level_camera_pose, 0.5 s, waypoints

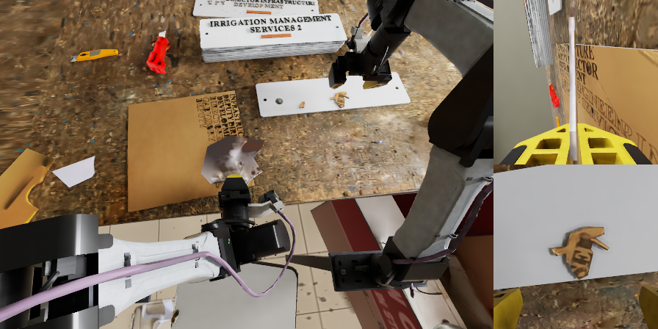R 301 481 431, -1 99 12, 100 0 2, 82. L -18 508 163, -5 33 94, 0 94 -33, 2. Camera 564, 2 93 37, 100 -2 0
R575620358499599512600500502082 L496627291495533594500594467002

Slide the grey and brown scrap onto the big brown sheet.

R575620358499599512600501503081 L483628295472527592506596474000
